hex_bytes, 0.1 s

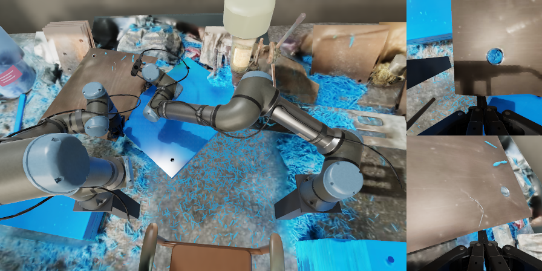R -308 990 862, -23 76 60, 44 -47 77, 1. L -411 973 500, -1 100 -6, 26 6 96, 1. Camera 1005, -2 89 45, 100 2 0

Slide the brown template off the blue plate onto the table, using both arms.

8027FA7F87FB7F680FFFF80F7F8800804801814FFF
